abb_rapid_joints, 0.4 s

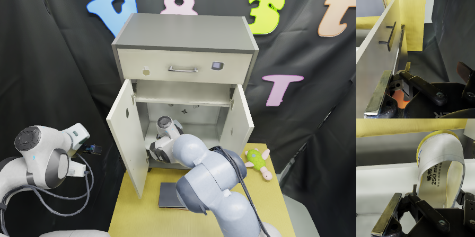R joints 56 31 -27 -108 1 155 38, 622 40 378, 36 -1 -93, 7 100 2, 68. L joints 4 -63 6 -159 2 125 8, 347 360 653, 48 0 -88, 0 100 0, 87. Camera -111 -54 1354, 69 4 -72, 6 -100 0
T_ROB_R: MoveAbsJ [56.2,31.3,-26.6,-108.4,1.1,154.7,38.0], vmax, fine, tool0;
T_ROB_R: g_MoveTo 68.3;
T_ROB_L: MoveAbsJ [4.4,-63.2,6.4,-159.3,1.8,125.3,7.6], vmax, fine, tool0;
T_ROB_L: g_MoveTo 87.4;

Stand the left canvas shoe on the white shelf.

T_ROB_R: MoveAbsJ [46.8,40.0,-20.6,-93.2,4.1,148.2,30.3], vmax, fine, tool0;
T_ROB_R: g_MoveTo 29.4;
